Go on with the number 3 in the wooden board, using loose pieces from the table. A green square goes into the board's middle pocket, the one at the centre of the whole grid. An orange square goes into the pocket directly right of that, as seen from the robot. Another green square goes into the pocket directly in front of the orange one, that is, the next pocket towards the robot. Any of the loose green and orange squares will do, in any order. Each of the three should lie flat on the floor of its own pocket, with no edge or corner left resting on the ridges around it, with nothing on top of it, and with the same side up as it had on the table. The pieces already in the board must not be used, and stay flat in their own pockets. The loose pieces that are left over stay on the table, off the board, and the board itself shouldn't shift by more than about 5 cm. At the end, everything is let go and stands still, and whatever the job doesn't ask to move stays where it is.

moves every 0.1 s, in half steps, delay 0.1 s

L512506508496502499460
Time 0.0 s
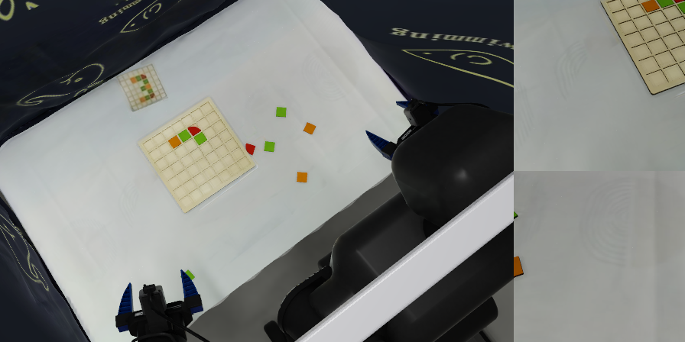C577 R578825355442558557572504570102e672756283 L452798261479559578597502525102e528772190

L520514516493504499460
L550532538484512499460e503472476
L573546554476516497464e499466469
L590554562472520495476
L587552565474518498489
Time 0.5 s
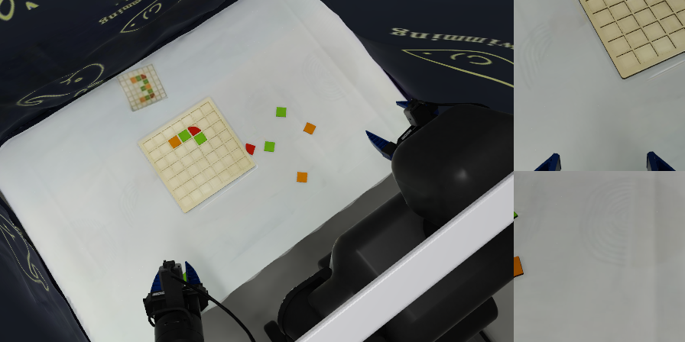C577 R578825355442558557572504570102e672756283 L463805269486570570598503517040e527769187

L590552567477518498500
L590550570480518498500e458504507
L589550572481516496500e448506512
L592552569481516496500
L590550570486516498500
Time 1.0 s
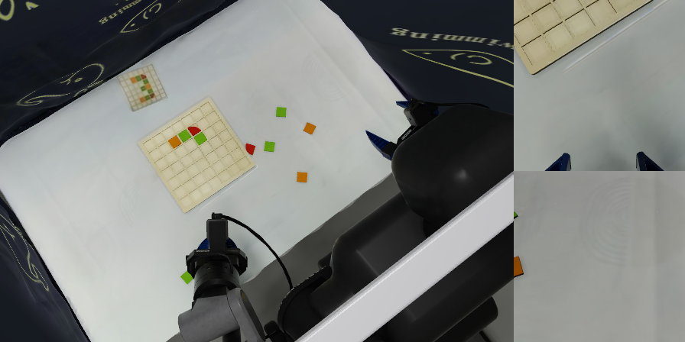C577 R578825355442558557572504570102e672756283 L484819285495583555600503505034e520772191

L591548573489514498500e461540560
L592550571489512498500e461538565
L590552567487512499500
L592550569490510496500
L592548571493508496500e502540581
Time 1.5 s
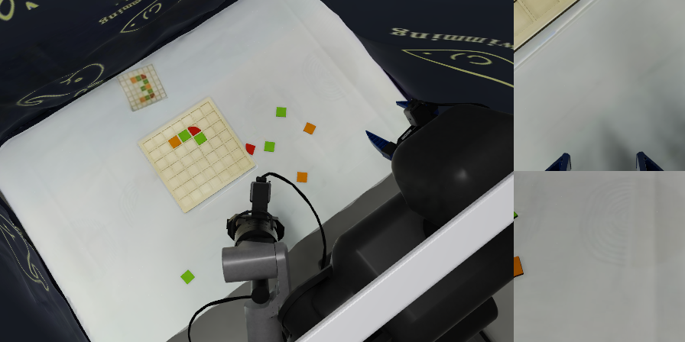C577 R578825355442558557572504570102e672756283 L505832301500589545600502496034e514783207

L589550569494506497500e500532576
L589552569494508500500
L582546562
L573538557e507514561
L550526538e485506543
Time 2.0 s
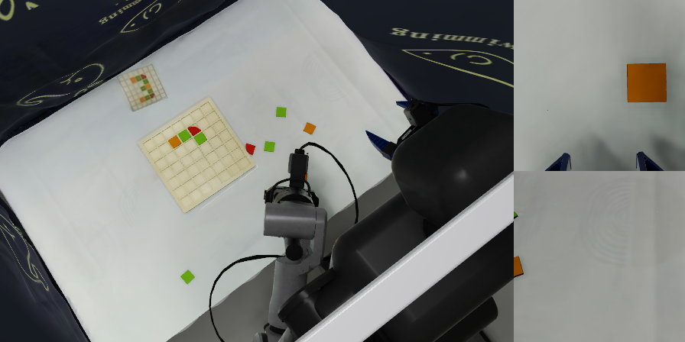C577 R578825355442558557572504570102e672756283 L526845318503591541600500492034e518791225

L529516524
L512508511
L506502505e492500509
Le489498506
hold
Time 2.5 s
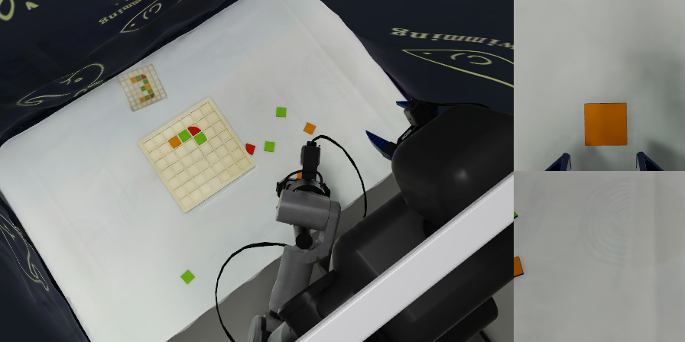C577 R578825355442558557572504570102e672756283 L531848322503591541600500492034e516791231

hold
hold
L503510508
L505518515
L505522518e470496524
L505520515e458492524
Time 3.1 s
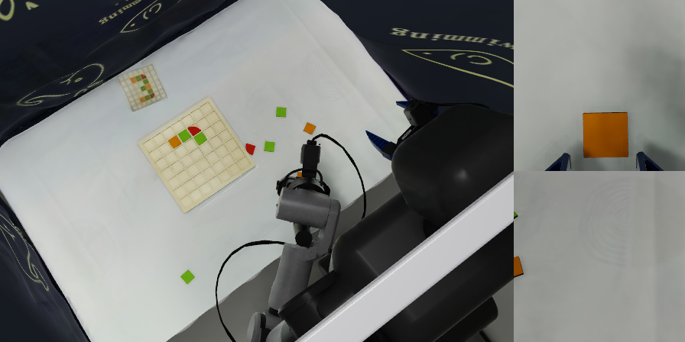C577 R578825355442558557572504570102e672756283 L532850324504591541600500492034e515791232

L499516507
L500512503
L497510500e472492510
L499508499e464490513
L497504500
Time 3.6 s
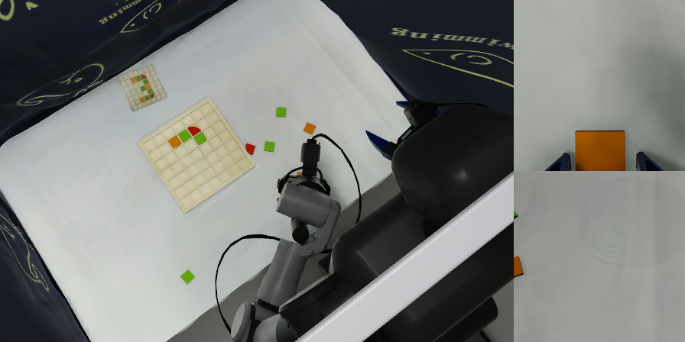C577 R578825355442558557572504570102e672756283 L532854325504591541600500492034e508790236

hold
L499504499497502500480
L500504497497502500480e486496506
L497504497499500501488e489496503
L497504494499500501491
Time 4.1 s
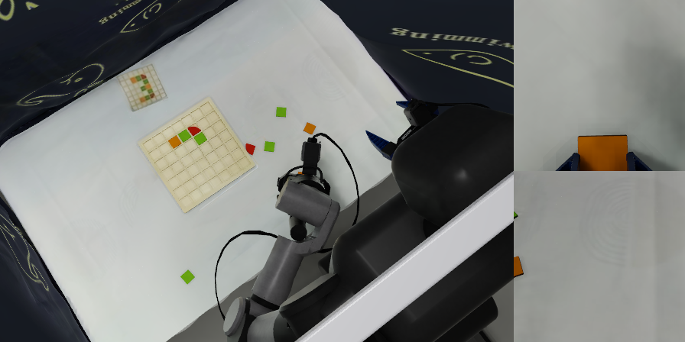C577 R578825355442558557572504570102e672756283 L532854326504591541600500491024e505789237

L497502494500500500491
L497502494500500500491
L498494496
L500484497
L486476506499496499490
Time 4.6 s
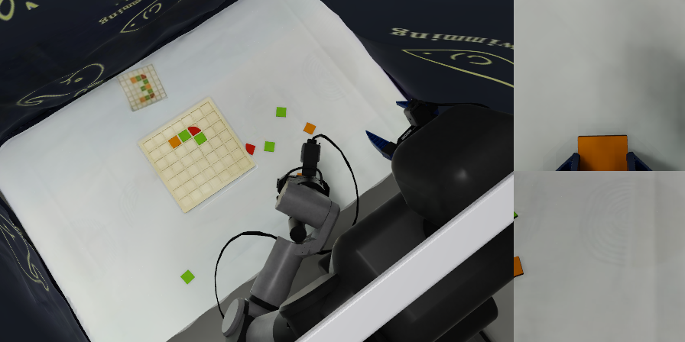C577 R578825355442558557572504570102e672756283 L532853325504591540600500491024e504788238

L472472515499490499490e463484525
L436470528496478496490e450478533
L409470536494472495490
L388472544494466495490
L388476544494464492490
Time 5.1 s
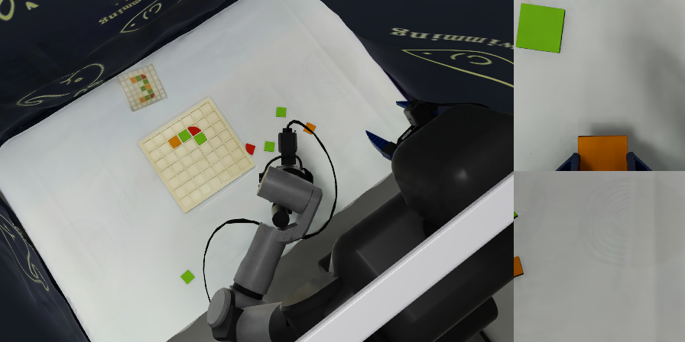C577 R578825355442558557572504570102e672756283 L518848329501593536600496508024e497785244

L387480545494464492490e458468545
L387484543493464493490e454464550
L386488544494464495490
L390492545493464493490
L403500543493468493490
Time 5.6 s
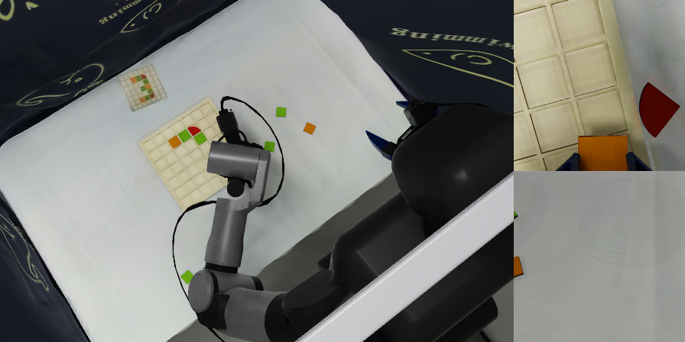C577 R578825355442558557572504570102e672756283 L487846338497597526590491543024e488778256

L415500541497472494490e478460556
L443506529498480496490e480468539
L458510519499488499490
L482512513
L492508512
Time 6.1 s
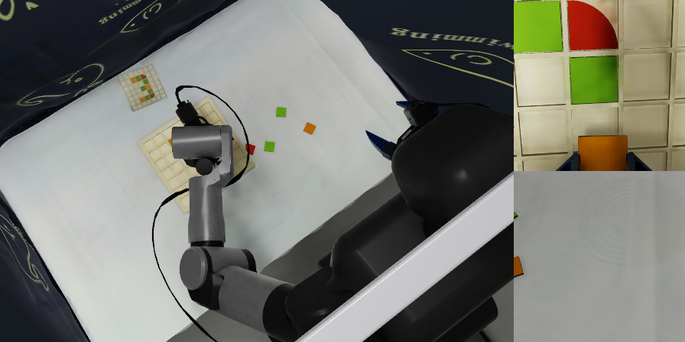C577 R578825355442558557572504570102e672756283 L474849343496598522582490557024e485772265

L499500510
L502496510e493492502
L503494508e493492502
L497496506
L500496506
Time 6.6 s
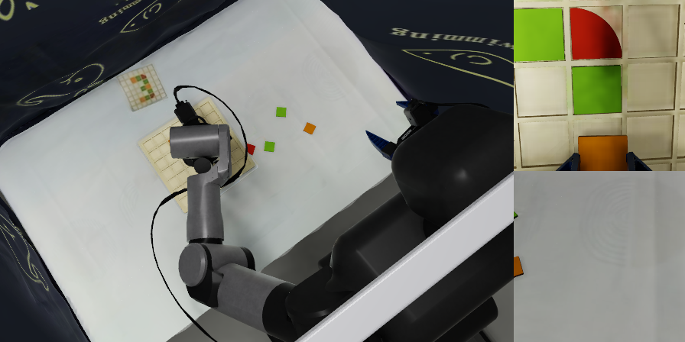C577 R578825355442558557572504570102e672756283 L473850344497598522582490557024e485771266

L502496507
L502496507
L502496504
hold
hold
hold
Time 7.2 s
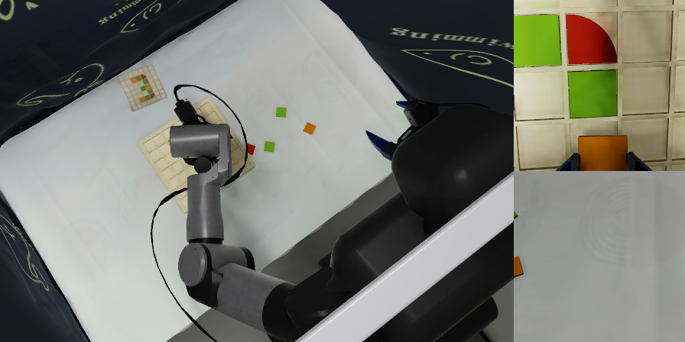C577 R578825355442558557572504570102e672756283 L473849345497597523582489557024e485771266

hold
L499508499500500500508
L499516499
L499516499
L499512499
L496508502
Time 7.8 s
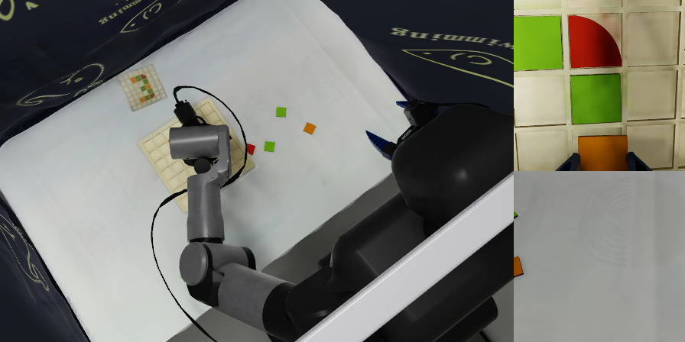C577 R578825355442558557572504570102e672756283 L473852345497597523582489557024e485771266

L496504502
L494500503e490488502
L493500502e487486502
L490500499
L493500499
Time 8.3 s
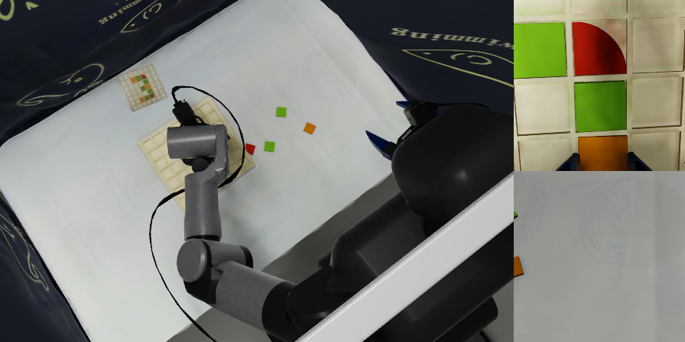C577 R578825355442558557572504570102e672756283 L472852345497597523582489557024e484769267

hold
hold
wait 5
L500500500501500499514
L500500500501500499510
L501500499500500500505
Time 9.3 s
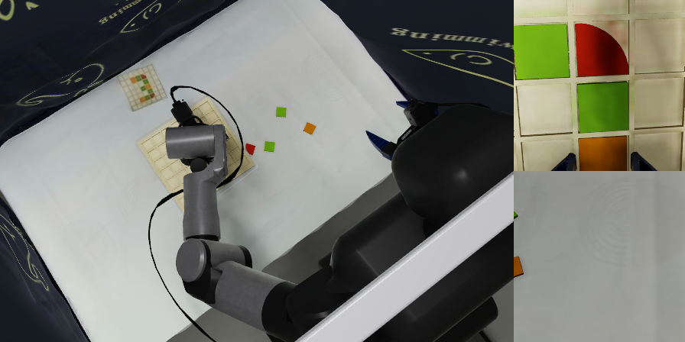C577 R578825355442558557572504570102e672756283 L471852345497597523582489557031e484769267

hold
hold
hold
L501494499
L500486500
L514476499501506501500
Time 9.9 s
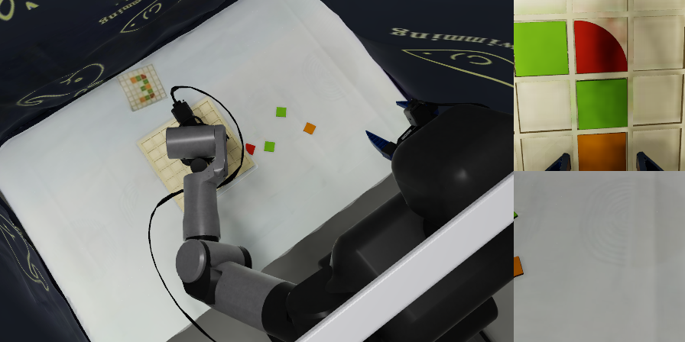C577 R578825355442558557572504570102e672756283 L471851345497597523582489556034e483769266

L530468500504514504500
L568470497510536507500
L597476492512552511500
L617488488513560512500e491508462
L621494490515562514500e495506470
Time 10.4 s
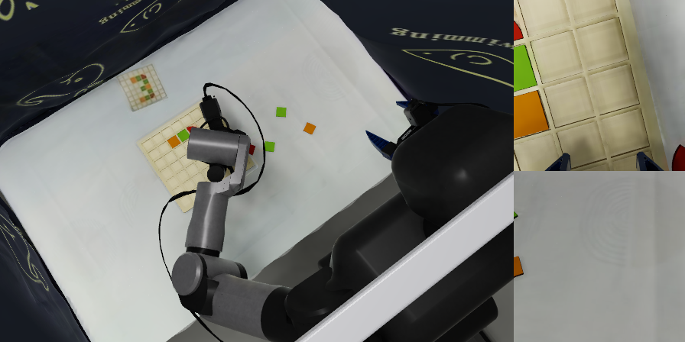C577 R578825355442558557572504570102e672756283 L487844345499595531595491530034e482771260

L609506489513556512500
L597514492513550509500
L566524493507534507500
L545530495504520504500
L521518501503508503500
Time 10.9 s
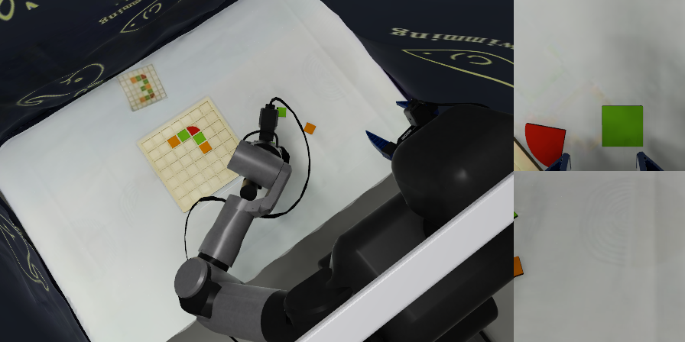C577 R578825355442558557572504570102e672756283 L509847343505592540599500489034e482773255

L510508498
hold
hold
L503498503
L503498503
hold
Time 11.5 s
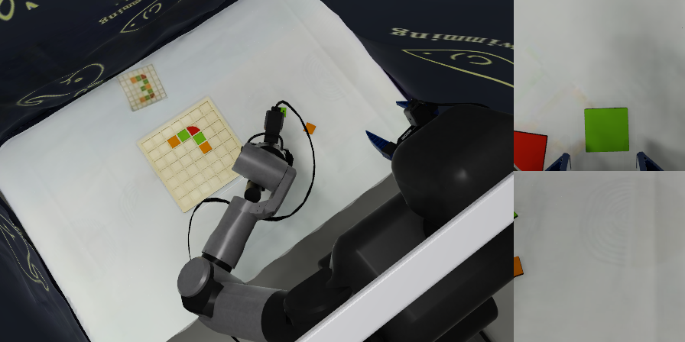C577 R578825355442558557572504570102e672756283 L511849343505591540599501487034e484774255

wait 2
L502506507
L503514511
L503520511
L502520510500498500500
L500516506
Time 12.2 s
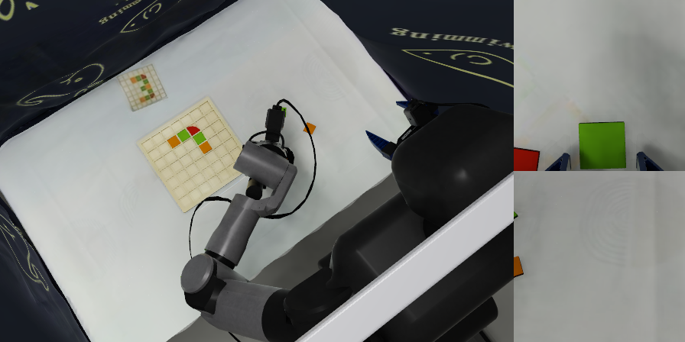C577 R578825355442558557572504570102e672756283 L512852345505591540599500487034e485775257

L500512503
L499510501
L500508500
L499506499
L500504497
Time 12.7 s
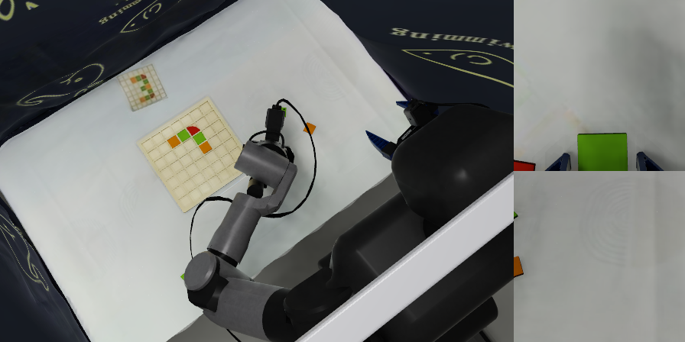C577 R578825355442558557572504570102e672756283 L512854346505591540599500488034e486776258

L500504497500500500480
L500504497500500500480
L497504497500500500488
L497504497500500500491
L498504496500500500491
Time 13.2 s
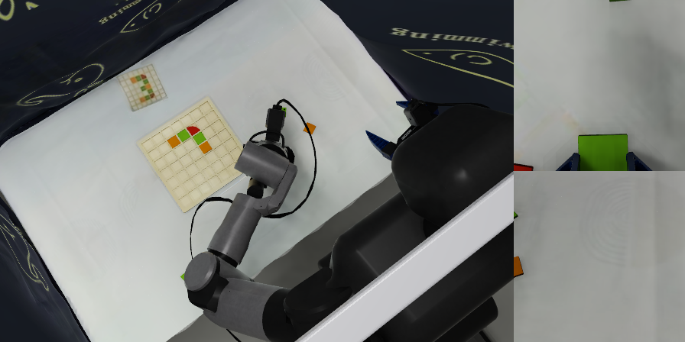C577 R578825355442558557572504570102e672756283 L512854346505591541599500488024e486776258

L498504496499500501491
L497494494
L497486494
L480474498497492497490
L463466501497484494490
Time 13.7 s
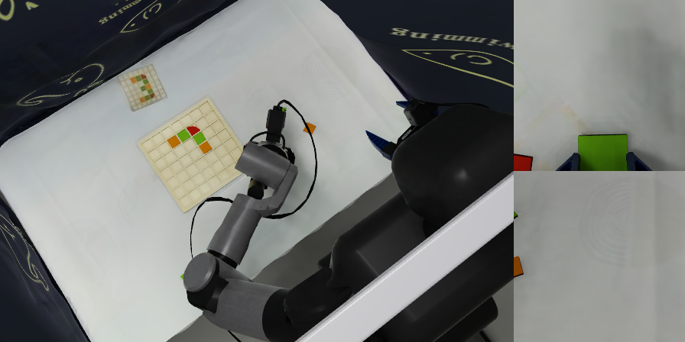C577 R578825355442558557572504570102e672756283 L511852344505592539599499490024e485775257

L418464497493464493490
L389466490488450489490
L365474490487442491490
L364480488485438489490e483482506
L378492491488444489490
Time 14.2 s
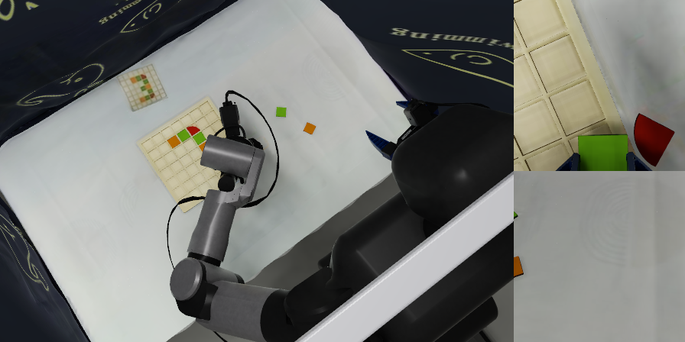C577 R578825355442558557572504570102e672756283 L488846342499595531596492527024e481771257

L394500494490452490490
L429512494493468493490
L455518499497480494490
L480518504498490496490
L488510508
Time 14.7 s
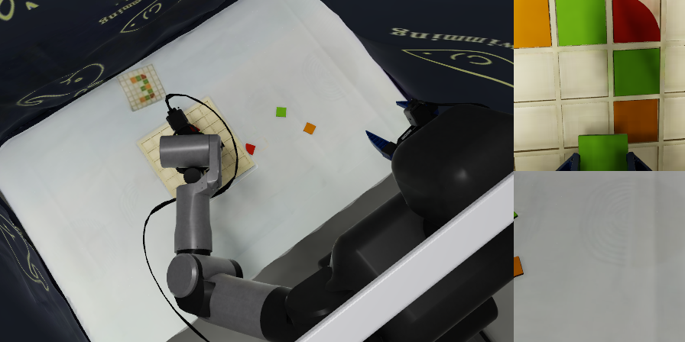C577 R578825355442558557572504570102e672756283 L468849339497597522581489557024e480768261

L497500509e495490506
L499498504e492490500
L496496502
L497496503
L497496503
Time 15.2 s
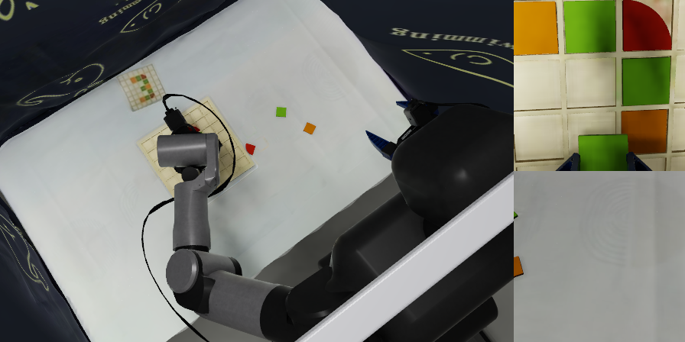C577 R578825355442558557572504570102e672756283 L468850340497597523581489557024e479767262

L497496503
L497498503
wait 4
L497506503500500500508
L494514503
L497516503
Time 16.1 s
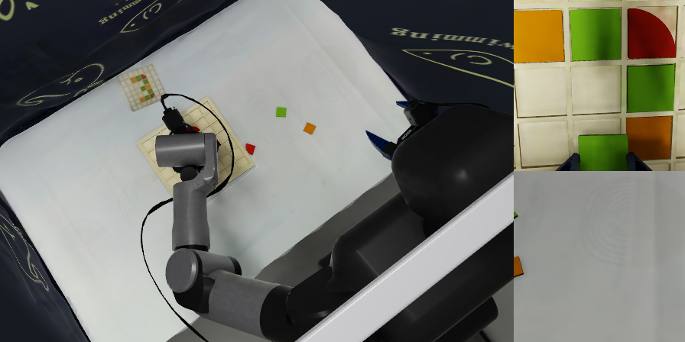C577 R578825355442558557572504570102e672756283 L466851340497597523581489557024e479767262

L500512503
L499506504
L497502503
L496502502
L494502503
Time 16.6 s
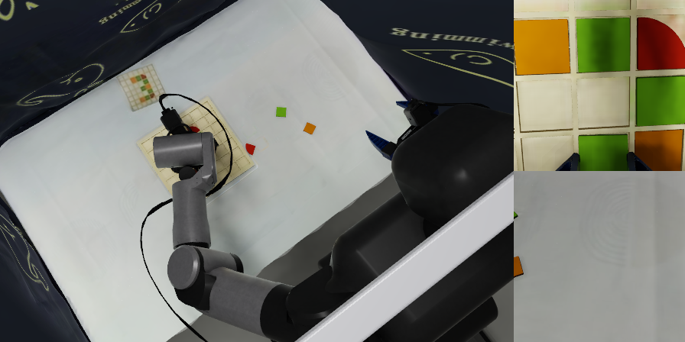C577 R578825355442558557572504570102e672756283 L465852341497597523581489557024e480767264

hold
hold
hold
hold
L503500500500502500514
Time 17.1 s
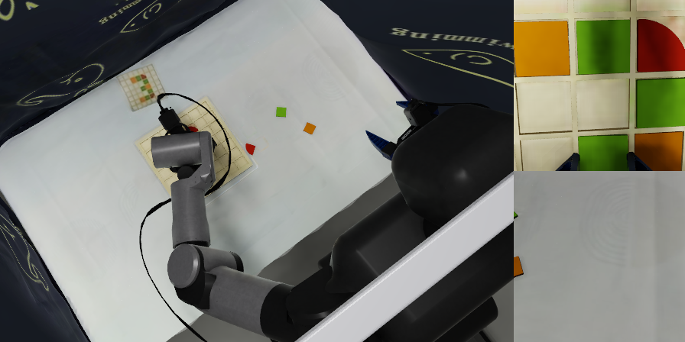C577 R578825355442558557572504570102e672756283 L464852341497597523581489557024e480767264

L503500500500502500510
L500500500500500500505
hold
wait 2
L501494499
L501486499
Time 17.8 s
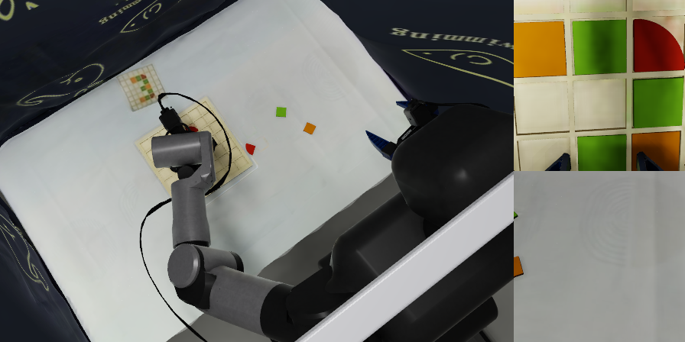C577 R578825355442558557572504570102e672756283 L465852341497597523582489557034e480767264

L510480504501506501500
L522476509503510503500
L556476525506520505500
L582480535506530508500
L602484543507536507500
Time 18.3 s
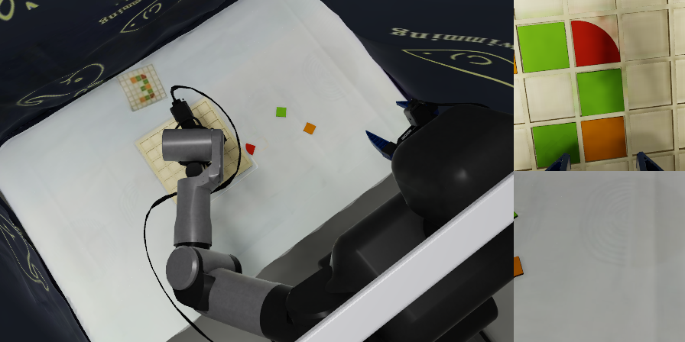C577 R578825355442558557572504570102e672756283 L472847345497596527587489548034e480767264

L602484546509536508500
L601490547510536510500
L604494547510536510500
L605500548509536508500
L605504548509536508500
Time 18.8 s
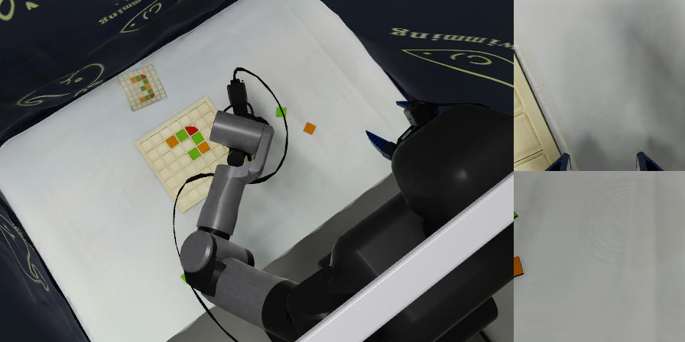C577 R578825355442558557572504570102e672756283 L498844357500594535598494518034e486770269

L594510543509532508500
L581514537509528508500
L553518525506520505500
L535522516502512504500
L513514507
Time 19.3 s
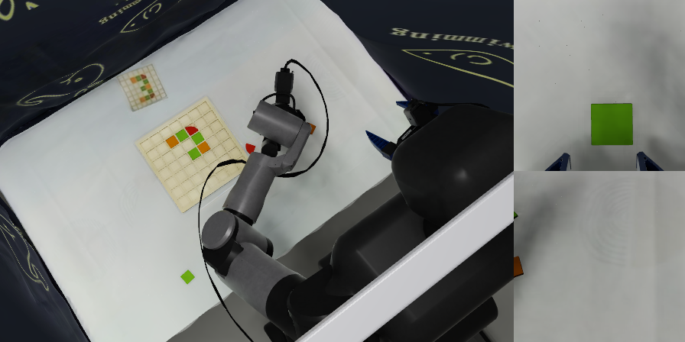C577 R578825355442558557572504570102e672756283 L518848366503591540600499494034e494772277

L506504503
hold
hold
L499506507
L498514511
L500518511
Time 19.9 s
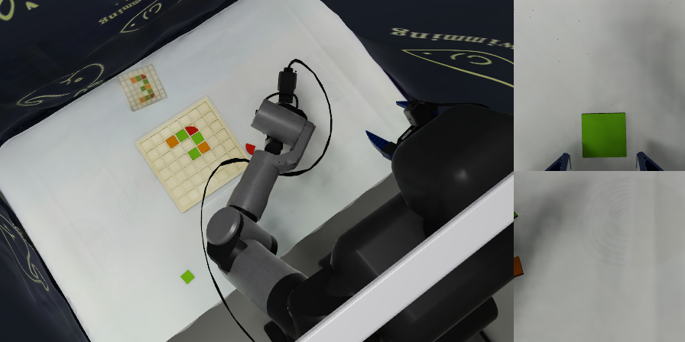C577 R578825355442558557572504570102e672756283 L519850367503591540600500493034e497772279

L502518510
L503514506
L501512501
L500510500
L501508499e493492505
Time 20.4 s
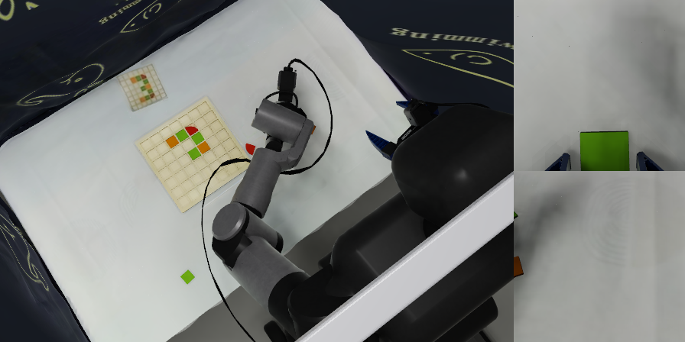C577 R578825355442558557572504570102e672756283 L519853369503591540600500493034e499772280

L501506499e492490506
L496504499
L494504497500500500480
L496504496500500500480
L496504496499500501488
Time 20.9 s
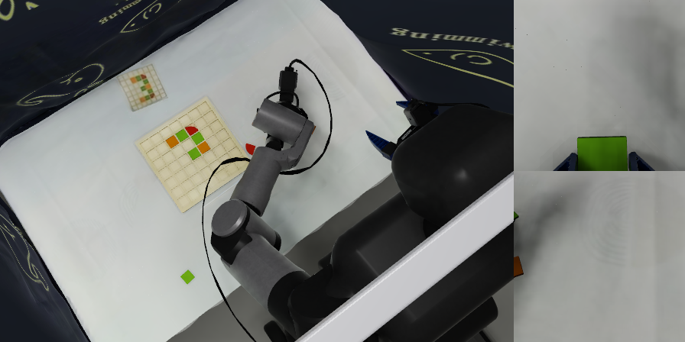C577 R578825355442558557572504570102e672756283 L520854369504591541600500492025e498771281

L496504496499500501491
L496504496499500501491
L497502497499500501491
L497494497
L497486497
L487476491500494497490
L477468487498488496490
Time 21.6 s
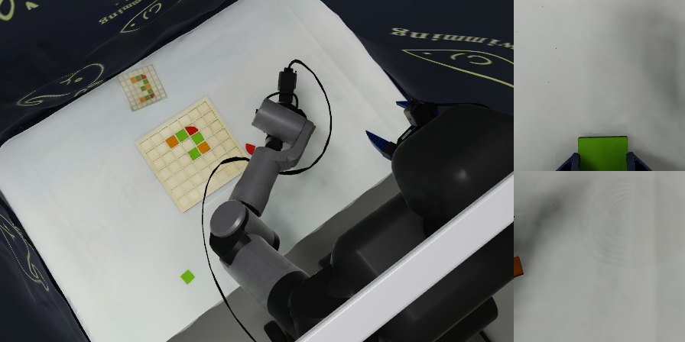C577 R578825355442558557572504570102e672756283 L519852368503592540600500493023e497770280

L445470462494474492490
L424470446493464490490
L403476434490458490490
L408480434490458488490
L404488433491458489490
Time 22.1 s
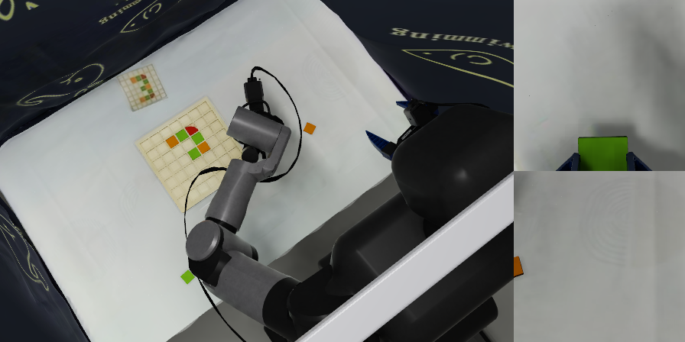C577 R578825355442558557572504570102e672756283 L502846356499594533597494521023e486769271

L404492433491458489490
L414500440490460490490
L423506448491464492490
L449514464495476493490
L465518476497486497490
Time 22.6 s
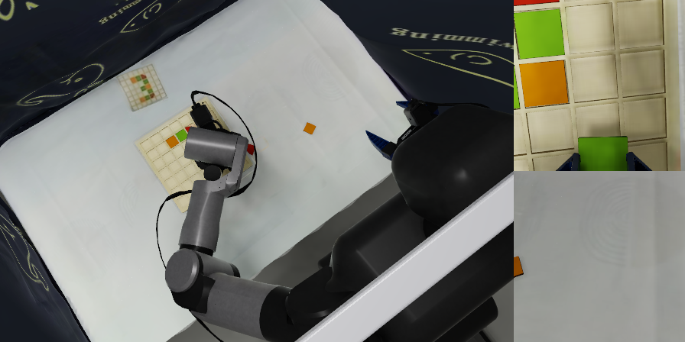C577 R578825355442558557572504570102e672756283 L480846340497597524584490553023e479767260

L486514495500494497490
L489510503
L497504506e493492505
L503498506e494490503
L499496504
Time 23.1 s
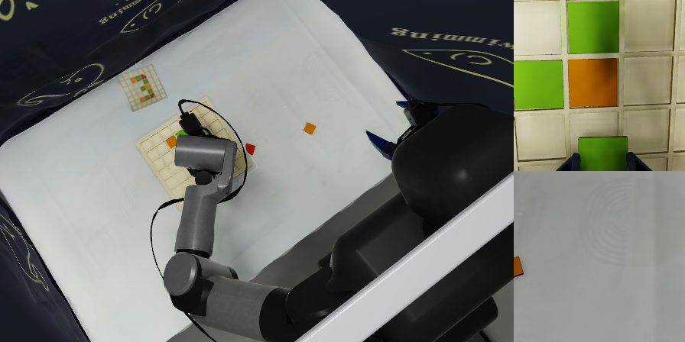C577 R578825355442558557572504570102e672756283 L476850338497597522581489558023e478767259

L500496506
L502496507
L502496507
L502496504
hold
hold
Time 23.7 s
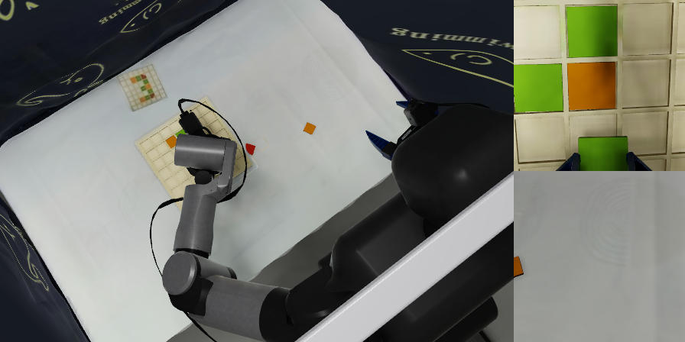C577 R578825355442558557572504570102e672756283 L476849338497597523581489557023e478766259

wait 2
L496508504500500500508
L492516506
L496516504
L499512501
L499506501
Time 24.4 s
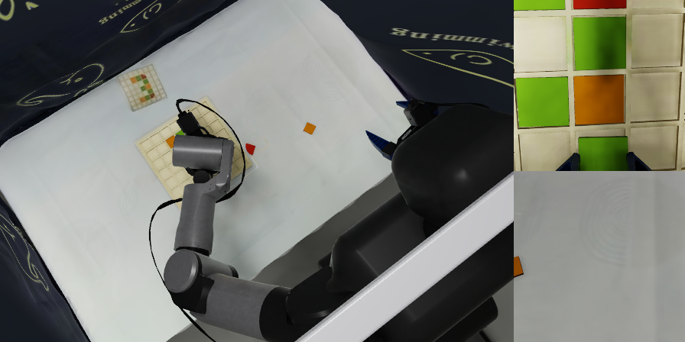C577 R578825355442558557572504570102e672756283 L475852339497597523581489557024e478767260

L497504503
L496502504
L494500503
L496500502
hold
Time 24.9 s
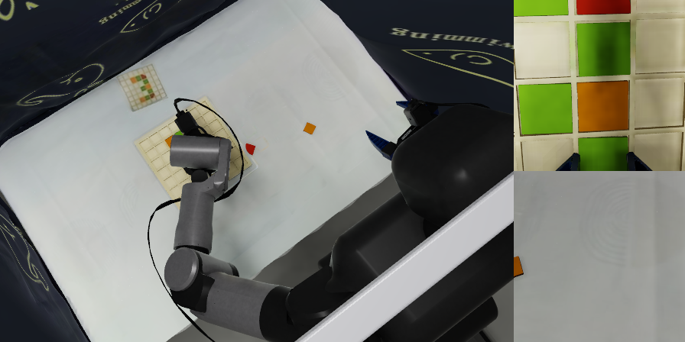C577 R578825355442558557572504570102e672756283 L473852339497597523581489557024e478767261

hold
hold
L500500500500500500514
L501500501500500500510
L501500501500500500505
